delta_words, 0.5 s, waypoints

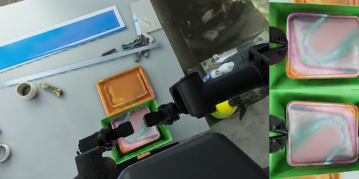R 102 840 92, -25 96 -9, -37 -1 93, 1. L -93 836 13, 15 98 8, 38 2 -92, 2. Camera 986, 0 96 28, 100 0 0

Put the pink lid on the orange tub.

R left 6 down 6 near 6 tipleft 1 close 1 L right 3 down 7 near 2 cw 1 close 1
